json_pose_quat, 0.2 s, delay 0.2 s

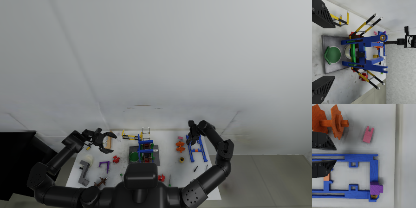R 451 -411 74, 2 -1 -100, 0 -100 1, 24. L 383 224 216, -3 -82 -57, -100 4 0, 107. Camera -91 -56 1232, 67 -3 -74, -2 -100 2
{"right": {"position": [0.451, -0.411, 0.074], "rotation": [0.005, 1.000, 0.000, 0.009], "gripper": 0.024}, "left": {"position": [0.383, 0.224, 0.216], "rotation": [0.333, 0.615, -0.640, 0.319], "gripper": 0.107}}

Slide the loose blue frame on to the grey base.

{"right": {"position": [0.459, -0.418, 0.063], "rotation": [0.004, 1.000, 0.000, 0.003], "gripper": 0.025}, "left": {"gripper": 0.106}}
